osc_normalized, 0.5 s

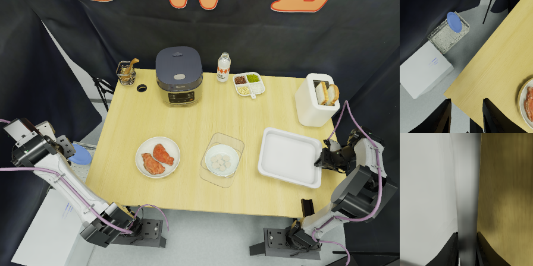R 288 -428 112, 8 28 -96, -19 -94 -29, 15. L 186 532 314, 39 34 -86, 64 -77 -1, 29. Camera -100 49 1009, 49 3 -87, 7 -100 0

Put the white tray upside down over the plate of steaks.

[-0.001, -0.001, -0.004, 0.006, 0.006, -0.001, 1.00, 0.000, 0.000, 0.000, 0.000, 0.000, 0.000, 0.34]
